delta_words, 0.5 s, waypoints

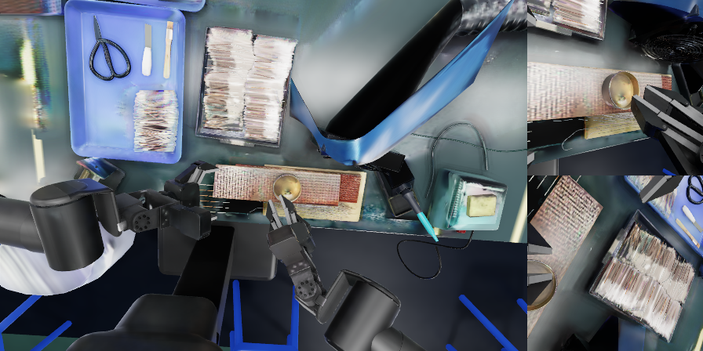R 36 657 -237, -25 82 52, 90 0 43, 19. L -98 672 -210, 64 77 -5, -7 0 -100, 104. Camera 797, 1 97 -25, 100 -1 0

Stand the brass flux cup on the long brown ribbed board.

done
